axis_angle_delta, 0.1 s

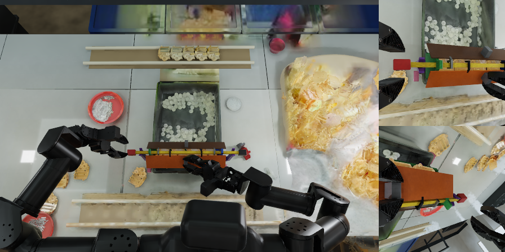R 333 68 234, 42 79 -44, 72 0 69, 26. L 376 329 302, 2 -48 -88, -100 -1 -2, 42. Camera 74 59 1389, 35 0 -94, 0 -100 0

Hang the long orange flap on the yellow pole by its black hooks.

right position: 0.0 0.0 -0.1; rotation: -0.47 0.84 -0.28 0.1; gripper: 0.0
left position: 0.0 0.0 0.0; rotation: 0.05 -0.97 0.25 0.1; gripper: 4.2
